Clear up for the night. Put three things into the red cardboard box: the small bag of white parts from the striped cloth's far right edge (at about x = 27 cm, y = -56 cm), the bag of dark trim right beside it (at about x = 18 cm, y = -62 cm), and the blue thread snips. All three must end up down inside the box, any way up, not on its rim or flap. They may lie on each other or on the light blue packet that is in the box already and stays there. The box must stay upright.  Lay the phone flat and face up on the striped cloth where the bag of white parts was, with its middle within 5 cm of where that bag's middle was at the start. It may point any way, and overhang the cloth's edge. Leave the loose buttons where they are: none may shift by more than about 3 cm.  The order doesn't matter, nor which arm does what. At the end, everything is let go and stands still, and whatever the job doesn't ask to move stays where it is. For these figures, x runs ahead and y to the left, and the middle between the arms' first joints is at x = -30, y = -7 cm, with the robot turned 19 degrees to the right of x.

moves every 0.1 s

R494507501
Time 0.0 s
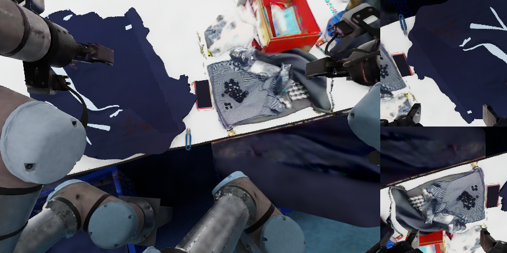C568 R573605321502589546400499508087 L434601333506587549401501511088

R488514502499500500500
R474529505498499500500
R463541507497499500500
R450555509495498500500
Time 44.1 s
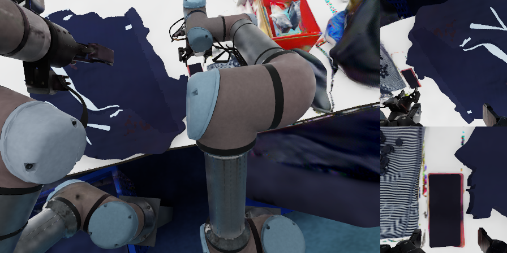C568 R496692404500600500402501481084 L434601333506587549401501511088

R497498517499500500505
R498500509
R499501505
R499502502
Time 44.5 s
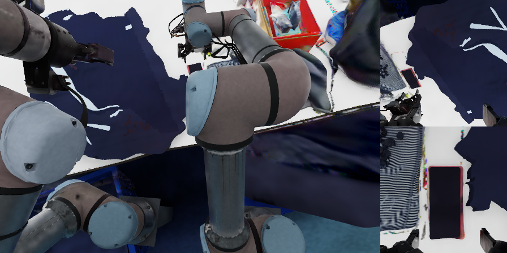C568 R495691407500600500402500481087 L434601333506587549401501511088

R500502501
R500502501
hold
hold
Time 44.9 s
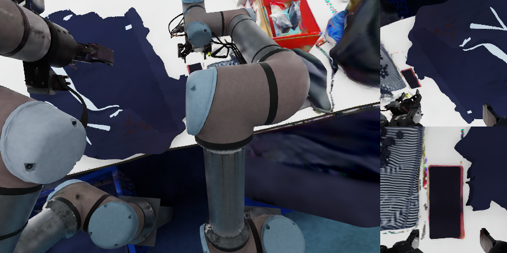C568 R495692408500600500402500481087 L434601333506587549401501511088

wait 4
R501511499
R502522498501499500500
R503534496
R504543496500498500500
R503541496
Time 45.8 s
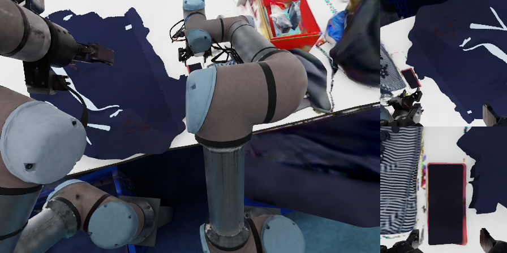C568 R496699407500600500402500480087 L434601333506587549401501511088

R503537497
R502532498
R501527499
R501520499
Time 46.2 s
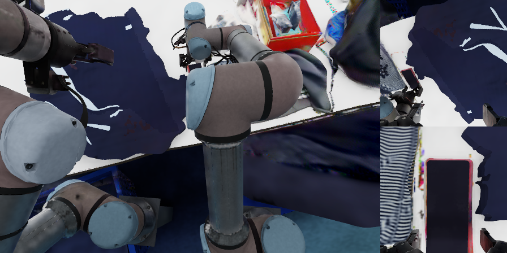C568 R496707407500600500402500479087 L434601333506587549401501511088

R501513499
R501507499500500500460
R501504499500500500460
R501502500500500500460
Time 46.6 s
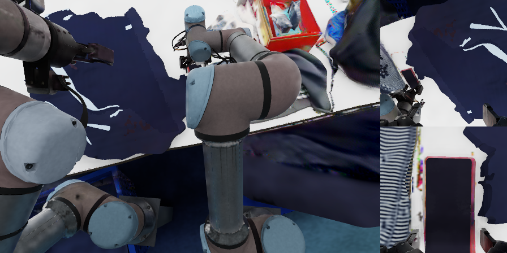C568 R496709407500600500402500479083 L434601333506587549401501511088

hold
R500501500500500500460
R500501500500500500460
R500501500500500500460
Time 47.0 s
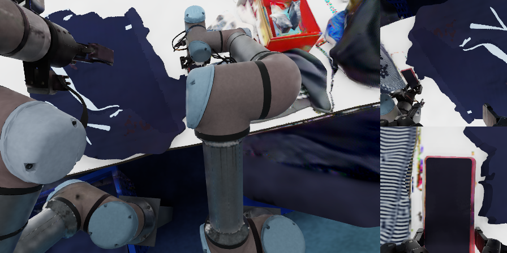C568 R496709407500600500402500479074 L434601333506587549401501511088

R500501499500500500460
hold
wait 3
R500489499
R500478499
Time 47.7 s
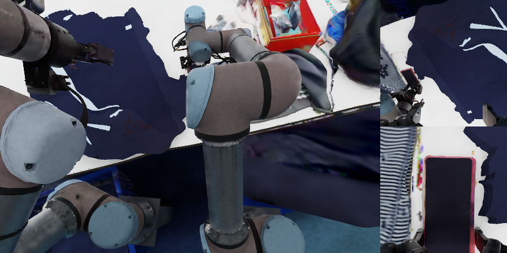C568 R496709407500600500402500479074 L434601333506587549401501511088

R500461499
R499444501
R499442502
R499447501
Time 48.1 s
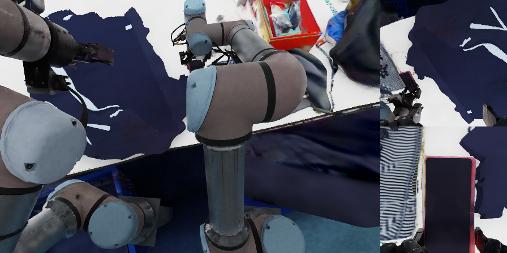C568 R496699406500600500402500479074 L434601333506587549401501511088

R499461501
R499474501
R499483501
R499489501
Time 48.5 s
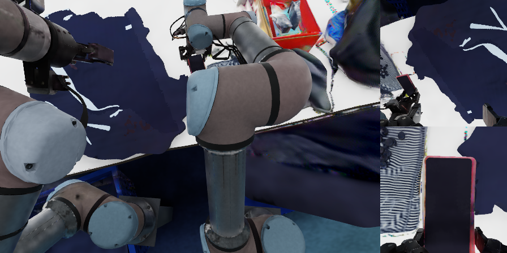C568 R496693406500600500402500479074 L434601333506587549401501511088

R499493501
R499496501
hold
hold
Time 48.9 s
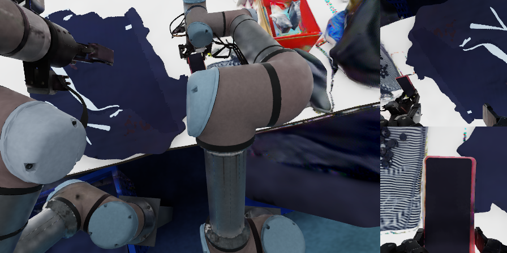C568 R496691407500600500402500479074 L434601333506587549401501511088

R500502500
R500502500
R500502500
R500502499
R500503499
R500503499
R500502499
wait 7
R510499499500495500490
R520499497500490500490
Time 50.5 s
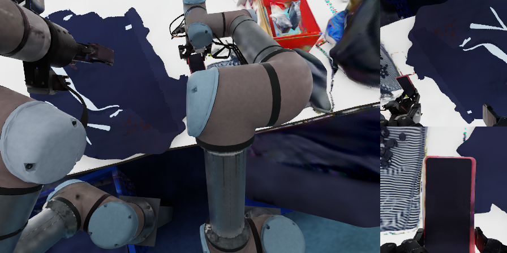C568 R496692406500600500402500478074 L434601333506587549401501511088

R542498493500478500490
R561496491500469500490
R579495487501459500490
R592495485501452500490
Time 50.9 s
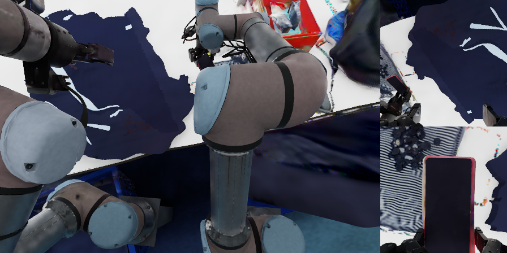C568 R509692404500600499410500456074 L434601333506587549401501511088

R600495483501447500490
R605495482501445500490
R607495482500443500490
R608494481500443500490
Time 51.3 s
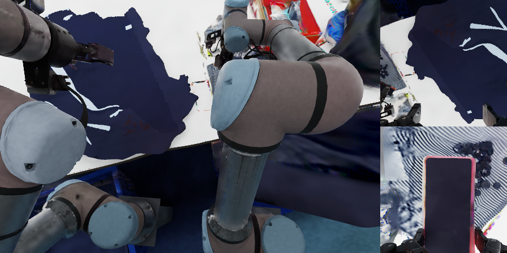C568 R533691400500600500439500421074 L434601333506587549401501511088

R598497483500446500490
R589499485501449500490
R573509489501461500490
R561518492501472500490
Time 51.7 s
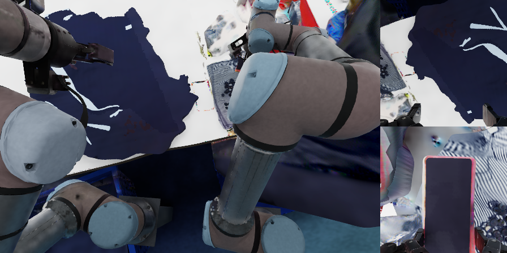C568 R555691396500600500476500403074 L434601333506587549401501511088

R545528496501484500490
R532535498500491500490
R521536499500496500490
R513533500
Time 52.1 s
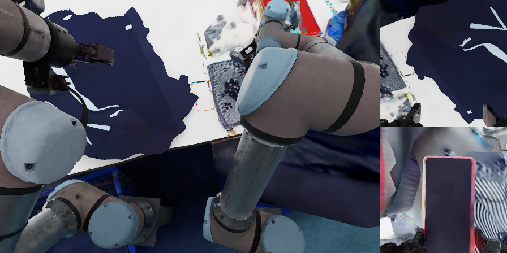C568 R564699395500600500486500401074 L434601333506587549401501511088

R507528500
R504525500
R503518500
R502512500
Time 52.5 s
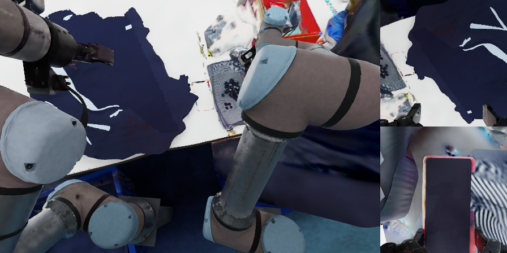C568 R565705395500600500487500401074 L434601333506587549401501511088

R502507500500500500514
R501503500500500500510
R501501500500500500510
R501500500500500500510
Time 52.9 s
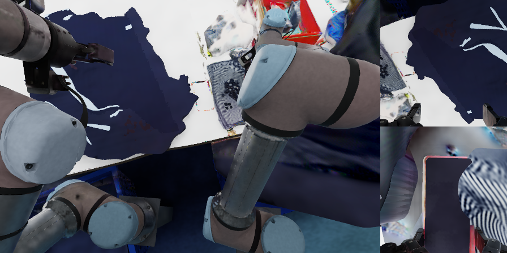C568 R565706395500600500487500401080 L434601333506587549401501511088

R501500499500500500510
hold
hold
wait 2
R500498501
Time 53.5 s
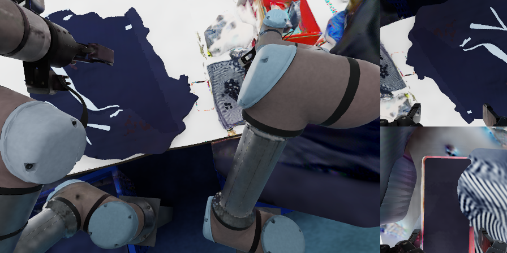C568 R565706395500600500487500401083 L434601333506587549401501511088

hold
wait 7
R499492499
R499484499
R499467498
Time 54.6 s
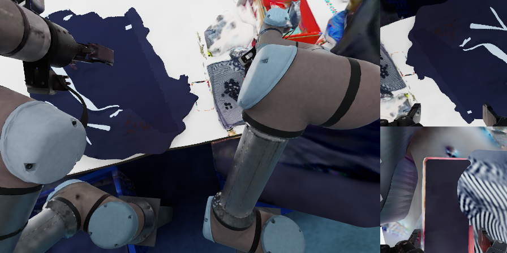C568 R565704395500600500487500401083 L434601333506587549401501511088

R499453498
R497440494
R495431491
R494432489
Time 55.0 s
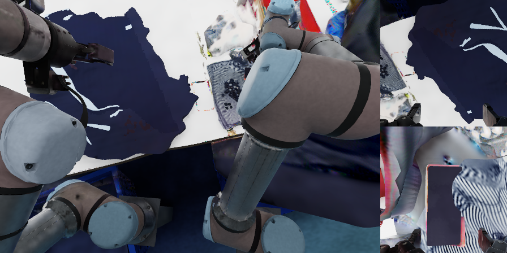C568 R565691394500600500487500401083 L434601333506587549401501511088

R494435487
R495447489
R496458491
R497472494
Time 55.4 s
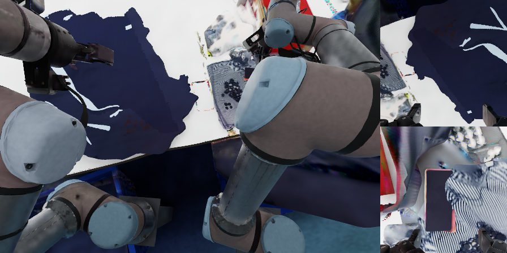C568 R564678392500600500487500401083 L434601333506587549401501511088

R498483496
R498491498
R499496499
R499498499
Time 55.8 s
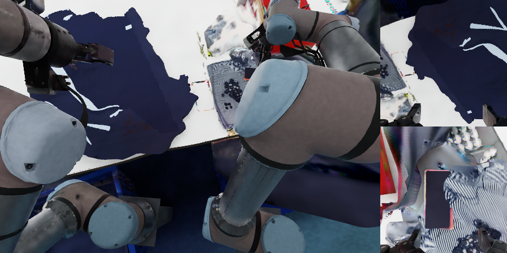C568 R563675391500600500487500401083 L434601333506587549401501511088

hold
hold
hold
hold
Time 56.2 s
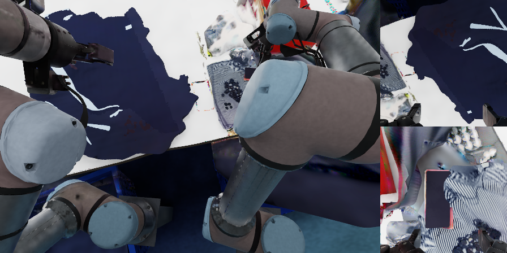C568 R563674391500600500487500401083 L434601333506587549401501511088

hold
hold
hold
hold
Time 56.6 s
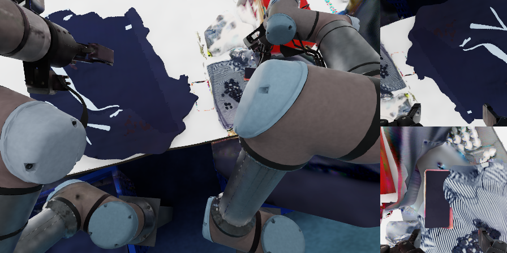C568 R563675391500600500487500401083 L434601333506587549401501511088

hold
hold
hold
hold
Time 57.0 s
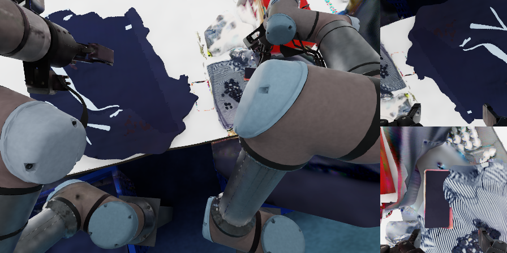C568 R563675391500600500487500401083 L434601333506587549401501511088

hold
hold
hold
hold
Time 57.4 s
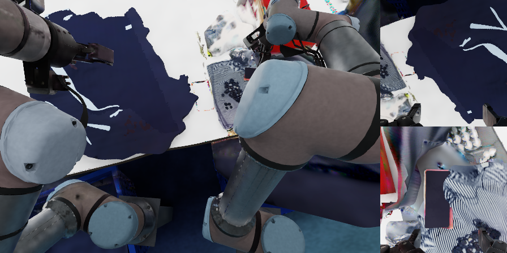C568 R563675391500600500487500401083 L434601333506587549401501511088

done
